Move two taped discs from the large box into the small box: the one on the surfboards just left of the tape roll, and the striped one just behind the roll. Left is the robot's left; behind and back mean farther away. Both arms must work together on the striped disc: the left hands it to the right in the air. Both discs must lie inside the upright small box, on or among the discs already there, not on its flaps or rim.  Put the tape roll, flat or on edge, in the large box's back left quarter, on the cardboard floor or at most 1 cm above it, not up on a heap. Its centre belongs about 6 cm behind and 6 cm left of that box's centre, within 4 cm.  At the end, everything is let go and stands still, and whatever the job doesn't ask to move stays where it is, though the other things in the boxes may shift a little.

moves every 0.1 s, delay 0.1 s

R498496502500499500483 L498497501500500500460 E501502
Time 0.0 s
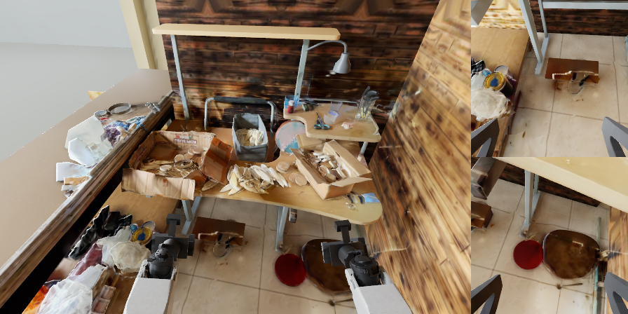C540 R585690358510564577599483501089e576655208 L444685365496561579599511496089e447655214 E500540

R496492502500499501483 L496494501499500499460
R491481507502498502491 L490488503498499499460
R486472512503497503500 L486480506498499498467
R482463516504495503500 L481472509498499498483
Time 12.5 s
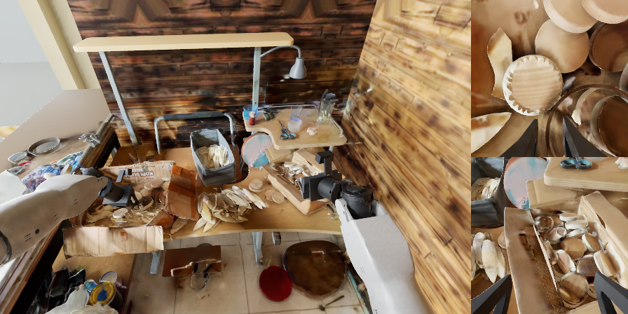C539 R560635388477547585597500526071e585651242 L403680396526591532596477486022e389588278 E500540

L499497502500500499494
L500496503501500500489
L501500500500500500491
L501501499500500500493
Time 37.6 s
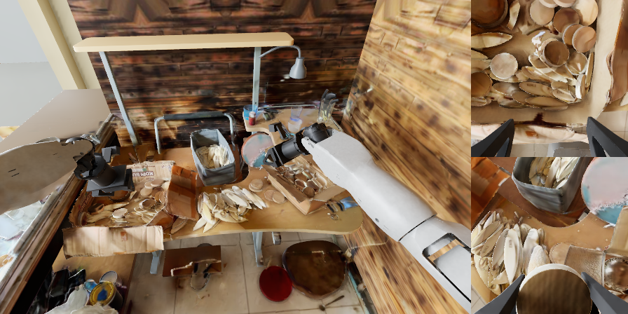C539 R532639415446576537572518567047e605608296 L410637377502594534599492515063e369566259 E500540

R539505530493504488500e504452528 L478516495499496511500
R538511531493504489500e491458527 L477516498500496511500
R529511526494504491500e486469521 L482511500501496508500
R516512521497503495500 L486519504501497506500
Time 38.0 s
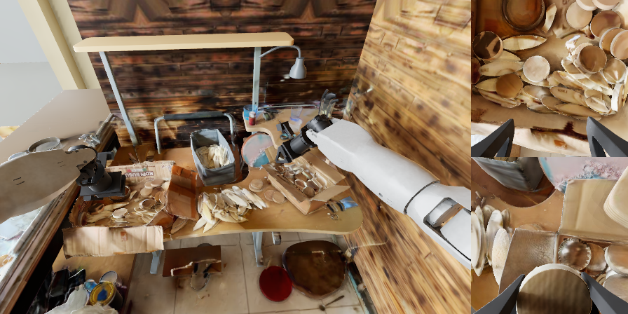C539 R548645425461586532578512561047e604595304 L401643375486593533598507521063e369568260 E500540

R503515516498500498500 L487529506500498505500
R498516508 L491525503499499504500
R498512504 L496527503
R496506503 L497528507
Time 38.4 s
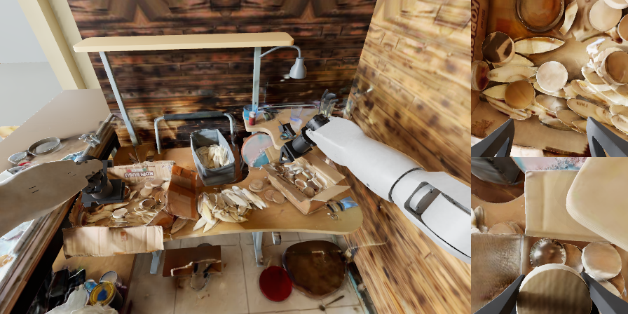C539 R547651428462587530578513562047e598591308 L398653376481593532597512522063e371571262 E500540

R500506503 L495528509e509518507
R500503502e500494503 L499519504e506515503
Re502493502 L500520499
R500496502 L498520500
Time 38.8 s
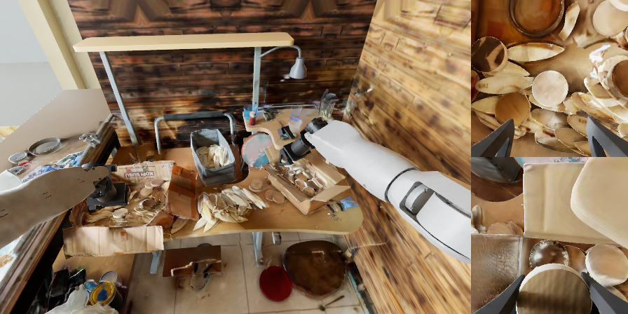C539 R547654428461588529578514562047e597591309 L397660379481592533597511523063e374575264 E500540

R501494503 L497515503
R500497502 L498512503
L499510502
L499509501
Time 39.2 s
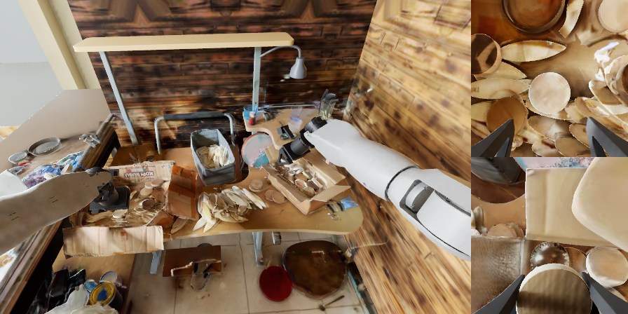C539 R547652429462587530578513562047e597589309 L396665381481592533597512523063e375577266 E500540

L499508501
Re503493502 L499508502
Re504492502 L499508502
R501496502 L499506501
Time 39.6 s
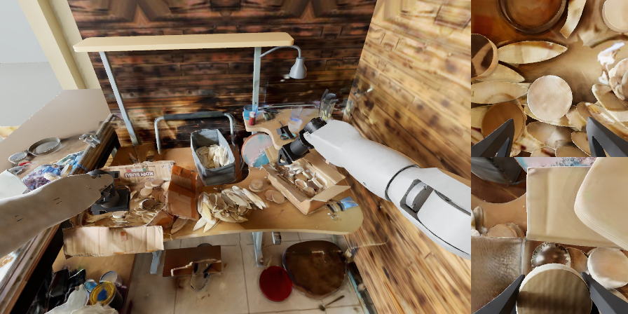C539 R547653428462588529577513562047e597589309 L395668382481592533597512523063e376578267 E500540

R502496502 L500504500
R502501499 L500502499
R501503498
R500503498
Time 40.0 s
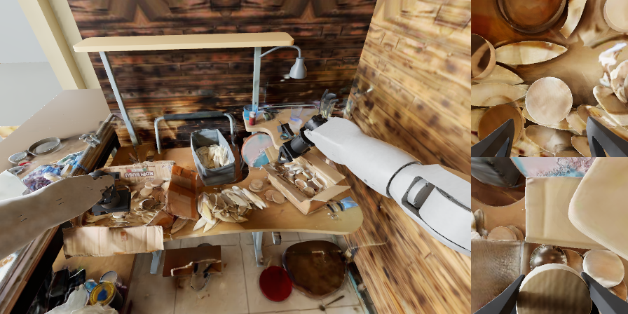C539 R548651429462587531578512562047e598588310 L395668382481592533597512523063e376579267 E500540

hold
hold
hold
hold
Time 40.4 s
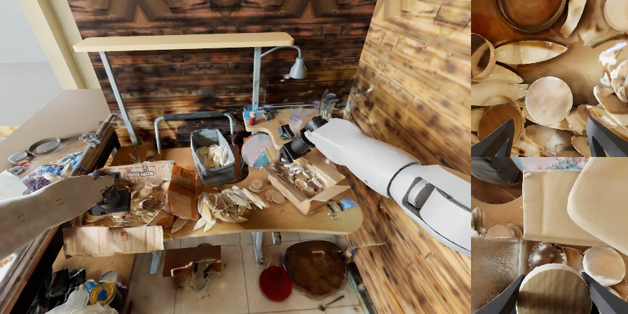C539 R548652429462587530578513561047e598588310 L395669382481593533597512523063e376579267 E500540

hold
R499502501 L499502501500500499500
R499504502 L499504502
R497510503 L496509503500500497500
R494514504 L496513504501500496500
R491517504 L495515504501500497500
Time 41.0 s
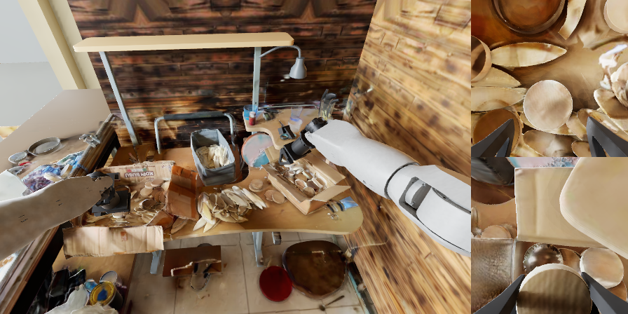C539 R549655431462587531578512561047e595588310 L394671383485593534597507522063e377580268 E500540

R491518504 L496515504500500497500
R492516503 L498513504
R495515502 L500511505
R497511500 L501508504e505509502
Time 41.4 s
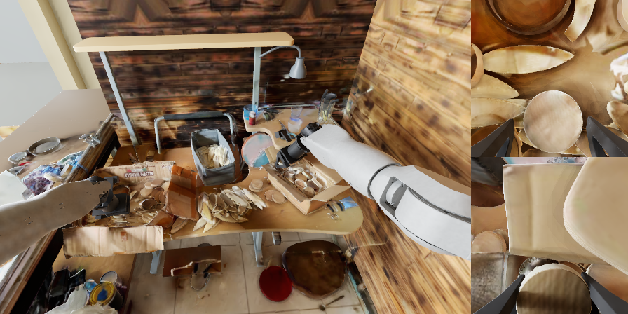C539 R546660432462587531578512561047e587589311 L393676384488593534597505523063e378582268 E500540

R498508500 L501506502e504508501
R499505499 L501506499
R500504499 L500505498
R500504499500500498514 L500502499500500500494
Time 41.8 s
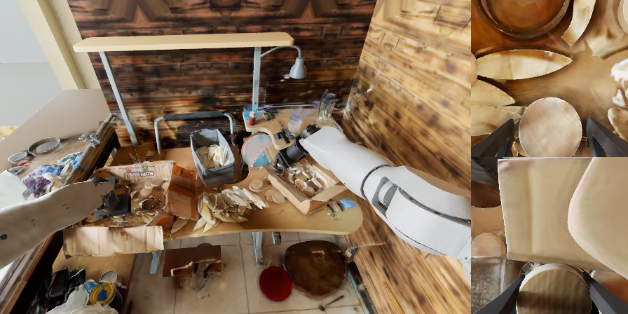C539 R546662433461587531578513561049e585589312 L393678385488593535597504523062e379584269 E500540

R500504499500500498511 L500501499500500500494
R500503499500500499508 L500501499499500500488
R499502499 L500500500499500500488
L501500500500500500488
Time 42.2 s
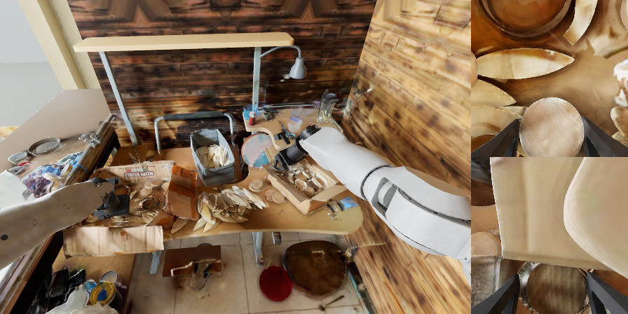C539 R546663432462587531578512561058e584590312 L392678385487593534597505523050e380584269 E500540

L502500500500500500488
L502500500500500500494
L501500500500500500494
R501497500 L501498500500500500494
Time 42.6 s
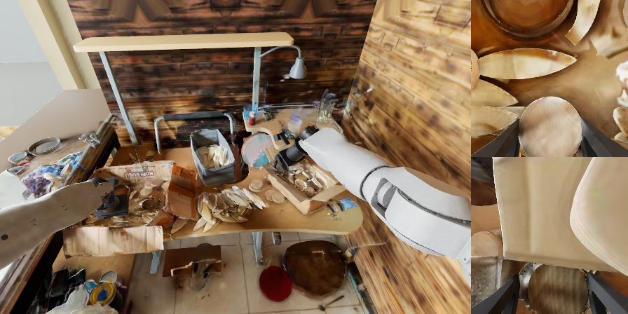C539 R546663432462587531578512561058e585590311 L392678385487593534597505523049e380584269 E500540

R502494499 L501496500500500500504
R504487497 L502486501
R508480497 L503477501
R512471496 L505462502
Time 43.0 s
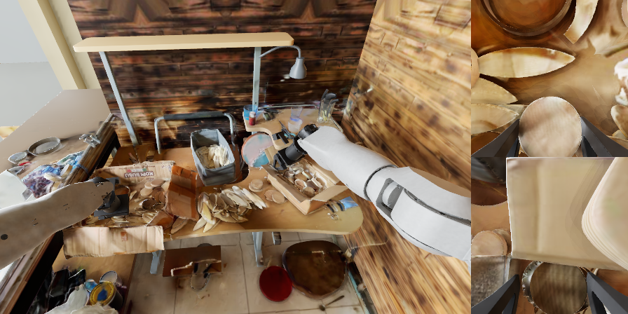C539 R545659431463588530578512562058e590589311 L394676384487594533597505522049e379582269 E500540

R514466495e539484497 L502451505
R513462495e537481497 L502447506
R514459498 L502449506
R511468500 L502464503
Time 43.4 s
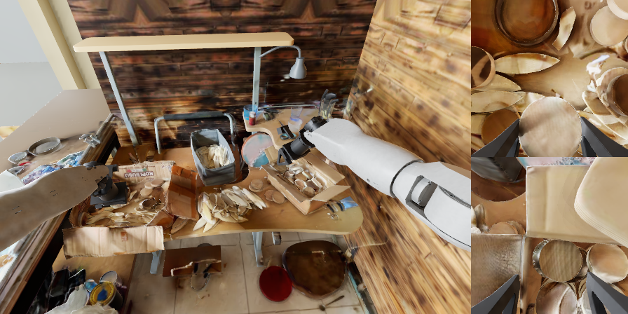C539 R549648428463588530578512562058e601585310 L397659385487594533597505522049e376578267 E500540

R507481499 L500475502
R504492499 L498488501
R500499498 L497495500
L497497500
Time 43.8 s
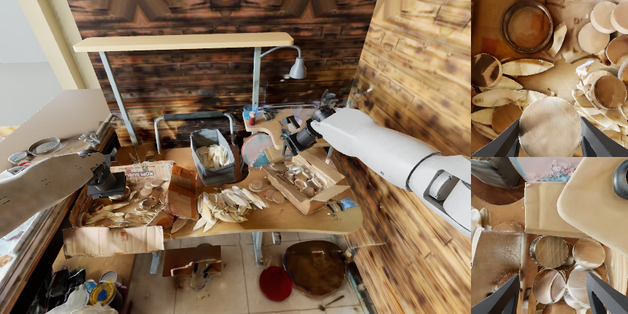C539 R551642428463587531578511562058e606582309 L398653386488593534597505522049e375575267 E500540

L497497500
L497497500
L497498500
hold
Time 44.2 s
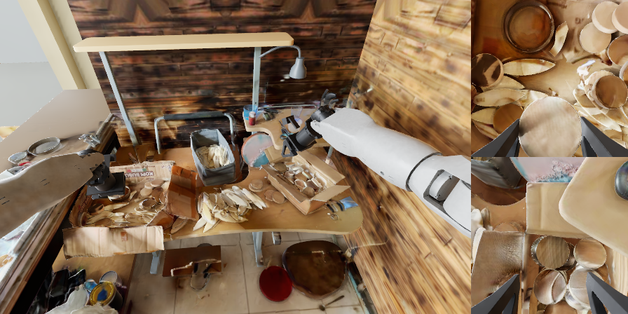C539 R551642428462587531578512562058e606582309 L397653386487593534597505522049e375575267 E500540

hold
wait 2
R505498501 L506497501500501500500
R509497502500501500500 L511494502501502500500
R519493505501503500500 L523488505502504500500
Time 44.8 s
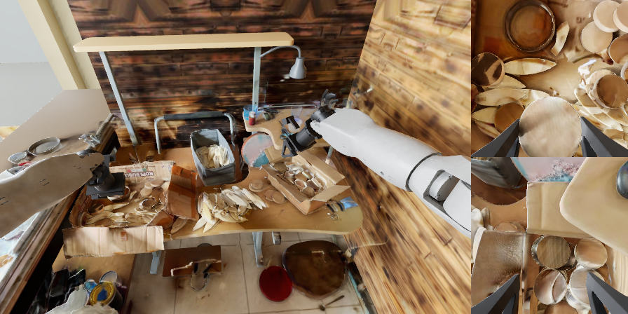C539 R551642428462587531578512562058e606582309 L398652385487593534598506521049e375575267 E500540

R529490507501504500500 L532484507503505499500
R528490506501504500500 L527485507502504499500
R527489506501503500500e514487499 L530487508502505499500
R528488507502503500500e513485499 L534489508503506500500e506493512
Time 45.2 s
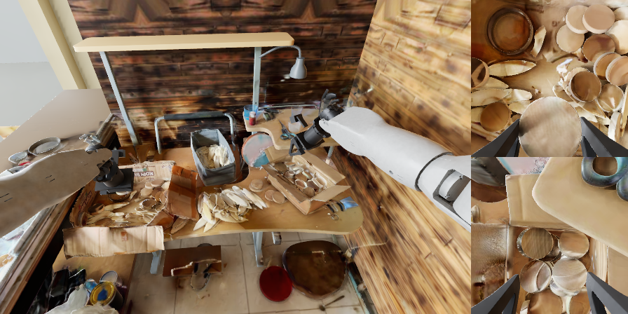C539 R560641429463587532580512558058e610580308 L407647387490592537599504516049e376574268 E500540

R532483510503504500500 L539489508503507500500e507493513
R523484509502503500500 L528488509503504500500
R524488508501503500500 L529489510503504499500
R527490507501504500500 L532495508503505500500
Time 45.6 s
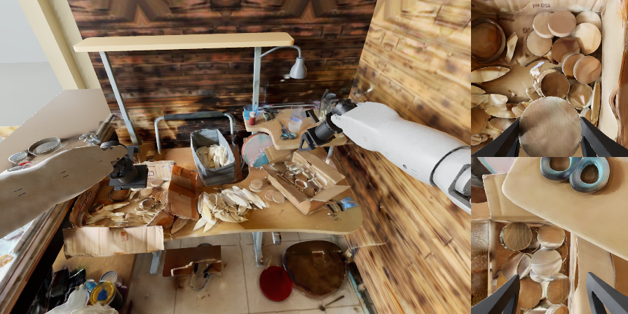C539 R570636432465587536583511555058e614577307 L419644390493591540599504510049e378573272 E500540

R529488507502504500500 L539496508503507500500
R522491505502503500500 L531497506502505499500
R526489507502503500500e508487499 L531498506502505499500
R528488508502503500500e507485500 L533498508503505500500
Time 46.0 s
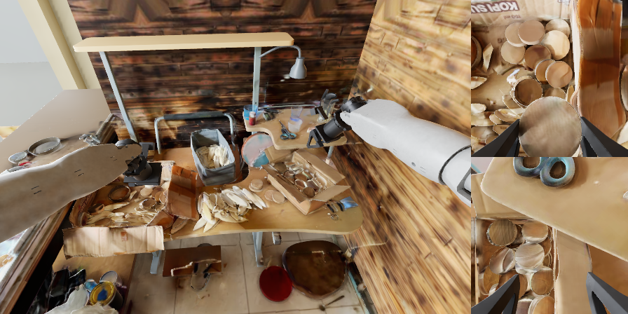C539 R577635433466586538585511552058e616575307 L431644392496590543600503503049e381574276 E500540

R532483510502504500500 L538498509503506500500
R523483509502503501500 L532499506502505499500
R523487507502503500500 L532499506502505499500
R525489506501503500500 L533498507503505500500
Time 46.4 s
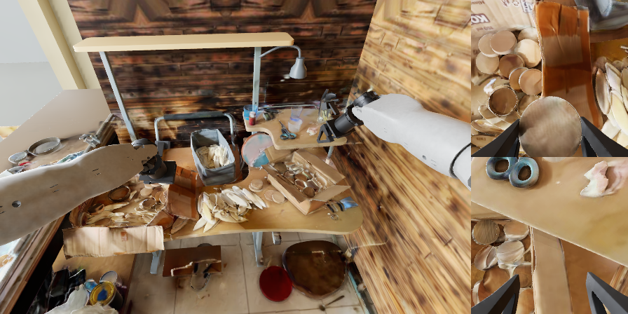C539 R587630436468585541587509549058e618572307 L443643394499589546600503496049e385575280 E500540

R530489507501504500500 L538499508503506500500
R525491506501503500500 L531499506502505500500
R521489506502502500500 L531499506502505500500
R520489506502502500500 L533498507503506500500
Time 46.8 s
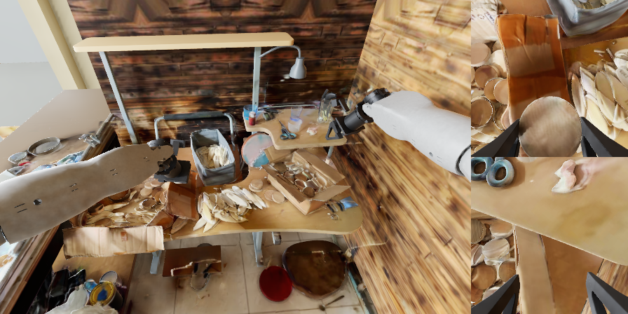C539 R595628437469585542589510545058e619570307 L454643396502587548599504489049e389576285 E500540

R523490506501503500500 L538498509503506500500
R518492504 L531499506502505499500
R512493503 L530499506502505499500
R508494503501501500500 L532498508503505500500
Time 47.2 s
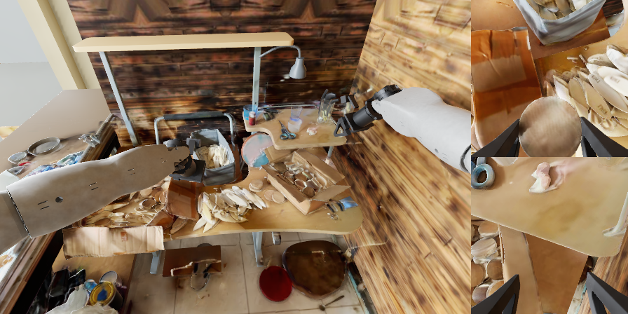C539 R602626439470585544590510543058e619569307 L467643398507586551598503482049e395577289 E500540

R508495503 L536498509503505500500
R506496503 L531498506502505499500
R503496502 L531498506502505500500
R501496502 L532499508502505500500
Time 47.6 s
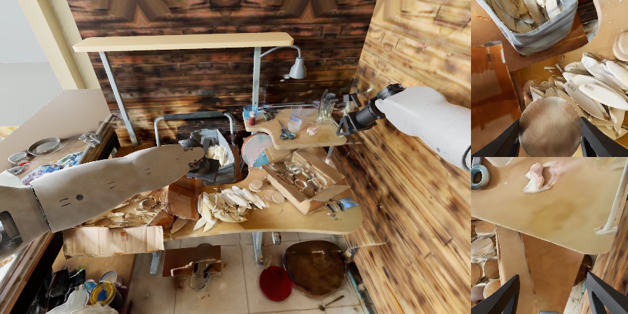C539 R604625439471585544590510542058e619569307 L479643400510584553597504475049e401579294 E500540

R500497501 L537499509503505500500
R500497501 L531498505502504500500
R500497501 L531498505501503500500
R501497501 L533498507501503500500
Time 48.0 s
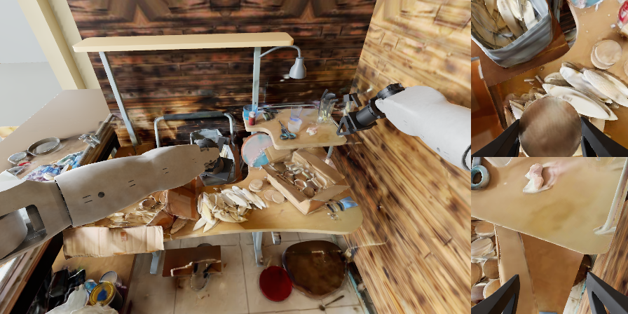C539 R604625439471585544590509542058e619569307 L490642402513583554595505470049e407580298 E500540

R500498501 L536499510502503500500
L530498506502503499500
L532499505
L532500507
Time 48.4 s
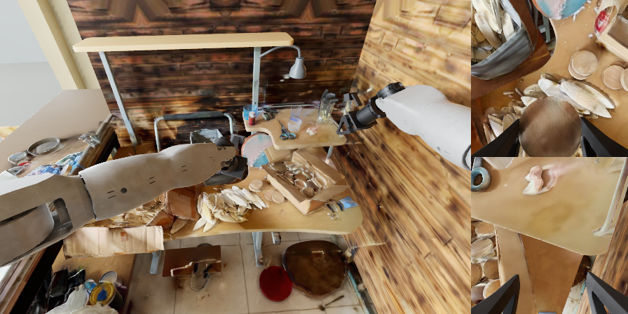C539 R604624439471584545590509542058e619568307 L501642404515582555594505467049e415581303 E500540

L536500509
L533500503
L534499503500502499500
L534499506
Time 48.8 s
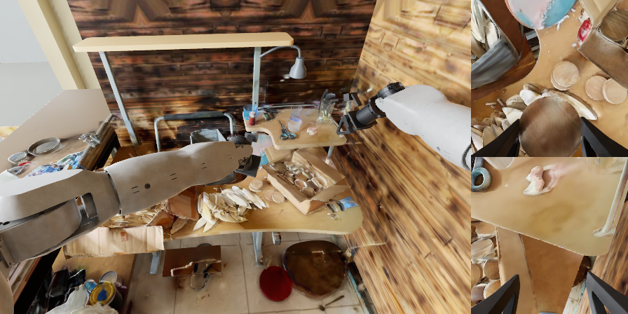C539 R603624439470584545590509542058e619568307 L513642406515582555594505466049e424582307 E500540

L536500509
L532499504
L534498503501502500500
L534500506
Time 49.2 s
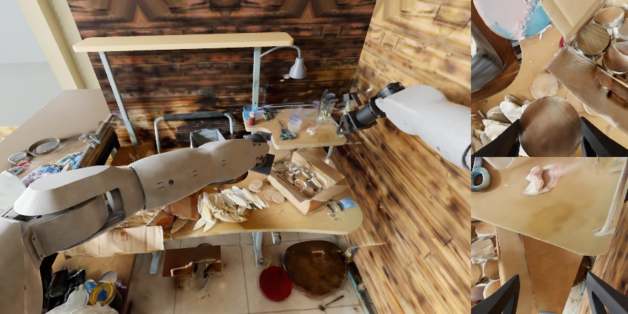C539 R603624440470584545590509542058e619568307 L525643408516582555594505466049e434583310 E500540

L537500509
L531498505
L533499503
L534500505
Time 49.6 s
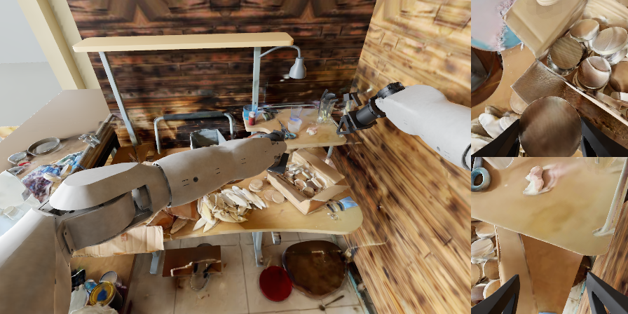C539 R603624440470584545590509542058e619568307 L537643410516582555594506465049e445583313 E500540

L536502507
L531501502
L533502500
L534506502
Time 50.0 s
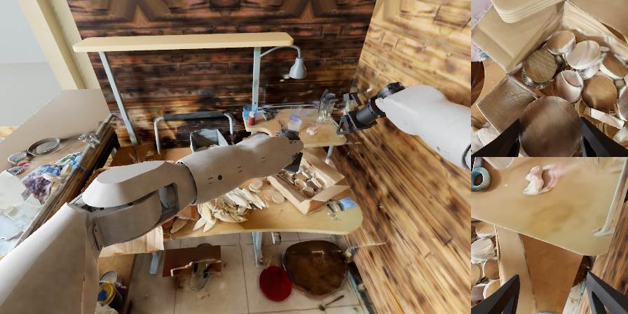C539 R603624440470584545590509542058e619568307 L549643412515582555594506466049e459584314 E500540

L534508505
L531505500
L528505497
L523506499
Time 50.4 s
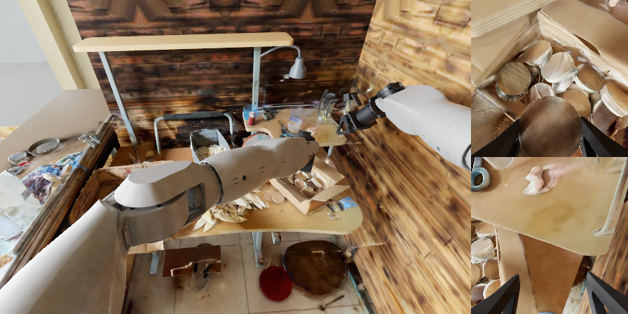C539 R603624440470584545590509542058e619568307 L559645412516582555594505465049e468584314 E500540

L517506502
L516506501
L515504499
L513503499
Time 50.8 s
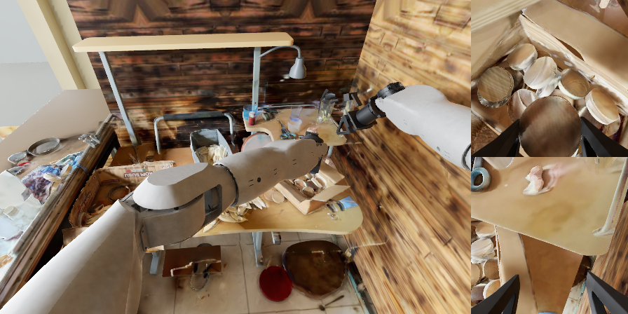C539 R603624440470584545590509542058e619568307 L564647414515582555594506466049e475584313 E500540

L510503500
L508504501
L508504500
L510503499
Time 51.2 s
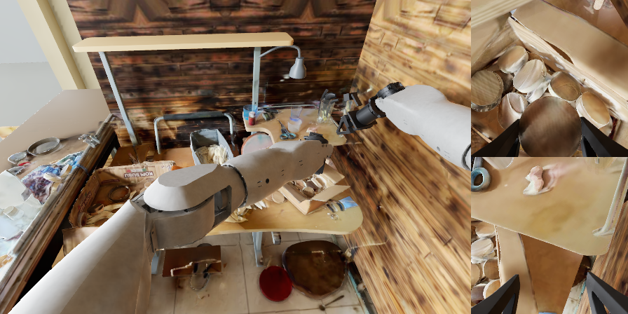C539 R603624440470584545590509542058e619568307 L567648414515582555594506466049e479585313 E500540

L508502499
L505501500
hold
hold
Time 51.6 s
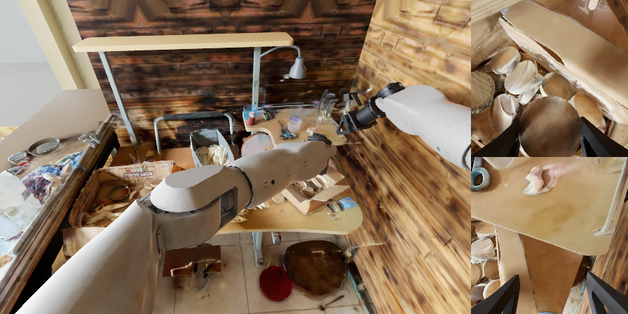C539 R603624440470584545590509542058e619568307 L569648414515582555594506466049e481585312 E500540

hold
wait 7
L500502501500501499500
L500505502
L499511505
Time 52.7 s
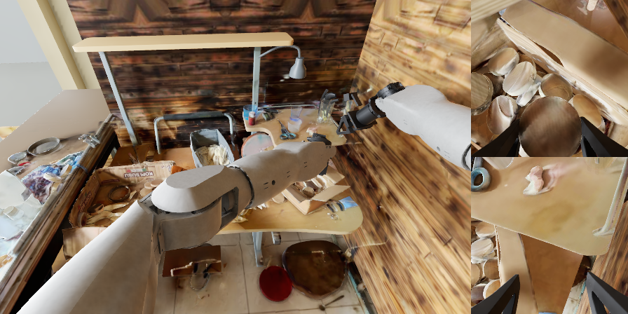C539 R603624440470584545590509542058e619568307 L569649414517582555594505465049e482585312 E500540

L499515506
L501516506
L504515504
L503512504e514510493
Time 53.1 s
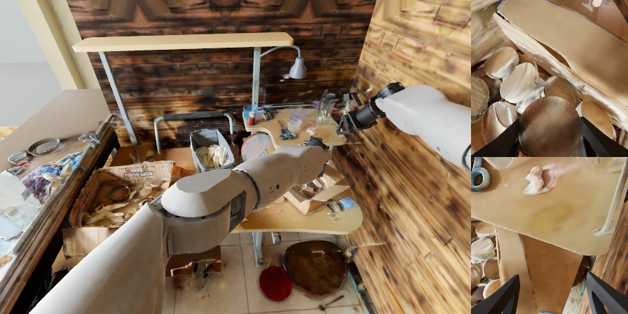C539 R603624440470584545590509542058e619568307 L569655417516581556594505465049e486587310 E500540

L502506501e508509494
L501508499
L500509500
L501508502
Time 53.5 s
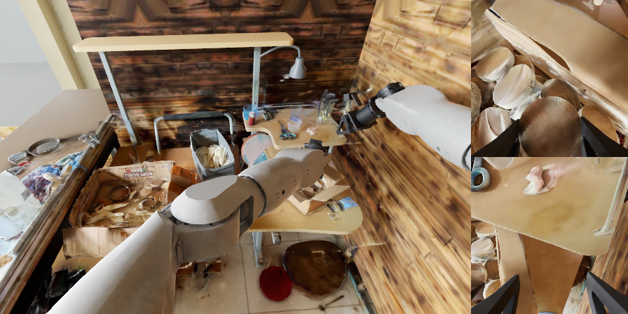C539 R603624440470584545590509542058e619568307 L569658418516582556594505465049e489589309 E500540

L502506501
L503505500
L501507500
L499506500
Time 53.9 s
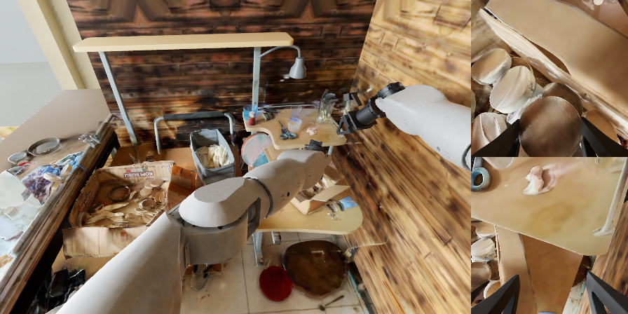C539 R603624440470584545590509542058e619568307 L571659419517581556594505465049e493589308 E500540

L497506499
L497506498499500501514
L496505499499500501510
L496504499499500500507
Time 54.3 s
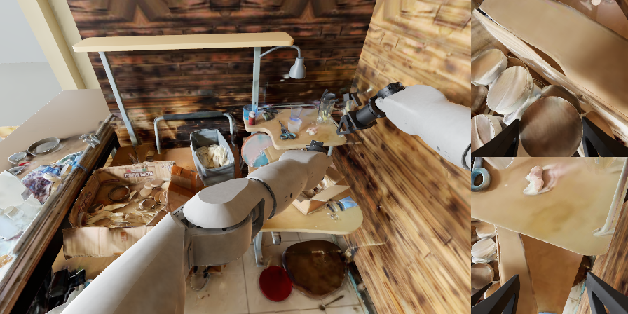C539 R603624440470584545590509542058e619568307 L570660418516581556594505465059e494589307 E500540

L498502500
L498500501
hold
hold
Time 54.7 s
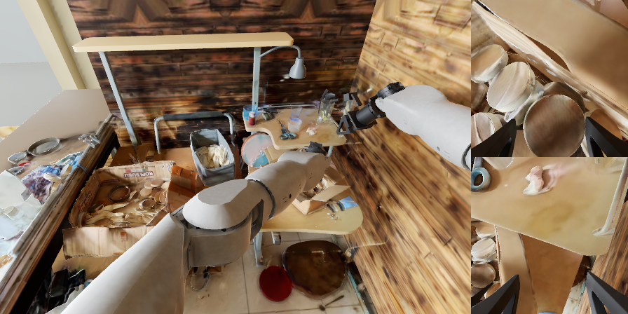C539 R603624440470584545590509542058e619568307 L570661418517582555593505465059e492590308 E500540

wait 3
L499497499
L498494498
L497485494
L496478491
L496466486
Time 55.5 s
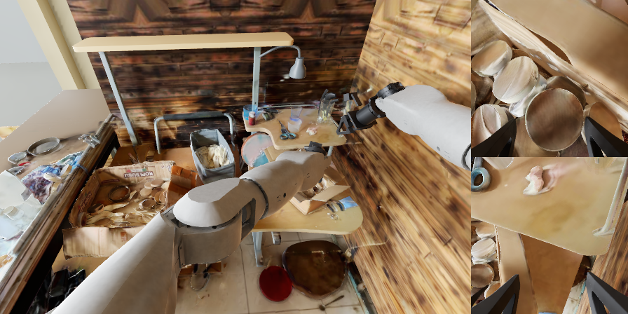C539 R603624440470584545590509542058e619568307 L569657415516582555594505465059e486589309 E500540

L493458484
L494456483
L494458484
L496470487
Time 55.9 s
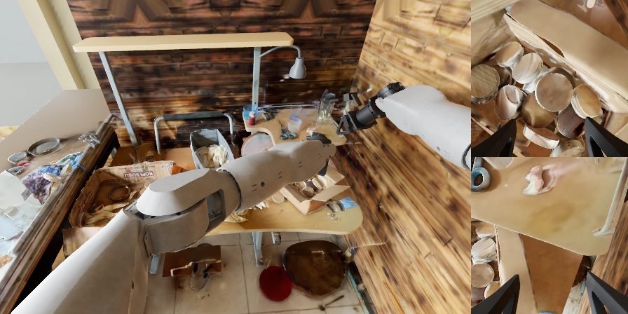C539 R603624440470584545590509542058e619568307 L566641409516582555594505465059e474587312 E500540

L499480490
L499491496
L501496498
L501499499
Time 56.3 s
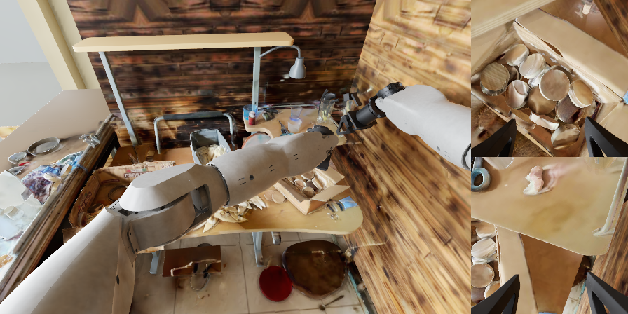C539 R603624440470584545590509542058e619568307 L566636407516582555594505465059e469586313 E500540

L502499499
L503499499
L502499499
L502500499
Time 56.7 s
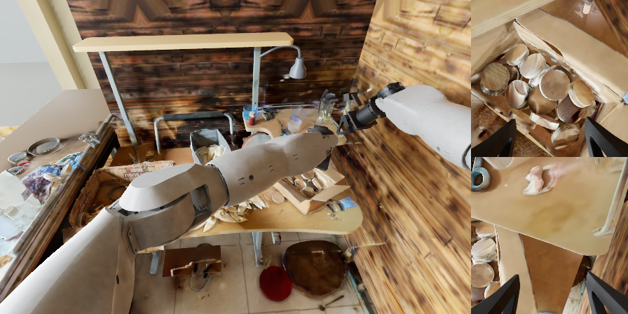C539 R603624440470584545590509542058e619568307 L566636407517582555594505465059e469586313 E500540

hold
hold
hold
hold
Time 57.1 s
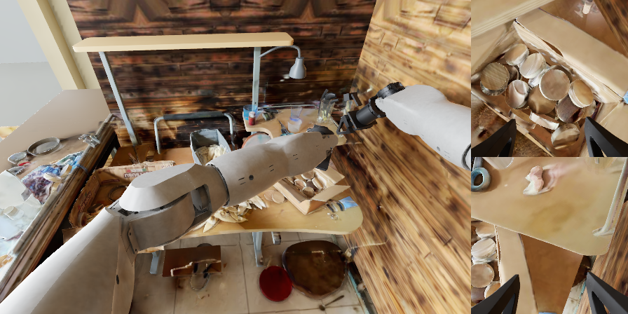C539 R603624440470584545590509542058e619568307 L566636407517582555594505465059e469586313 E500540

hold
hold
hold
hold
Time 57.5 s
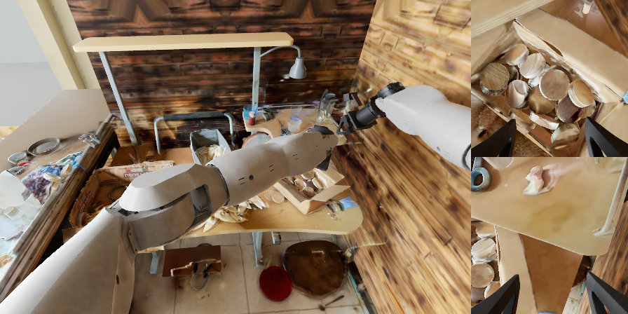C539 R603624440470584545590509542058e619568307 L566636407517582555594505465059e469586313 E500540

done
